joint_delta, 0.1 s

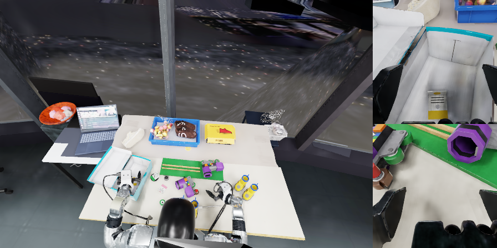R joints -13 -39 -5 0 24 31 52, 317 -166 39, 59 67 -45, 69 -71 -16, 83. L joints -3 47 37 -34 -58 64 13, 308 309 140, 91 16 -38, 14 -99 -9, 83. Camera -85 -15 1019, 67 5 -74, 11 -99 3

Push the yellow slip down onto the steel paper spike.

L577646519668496464238500
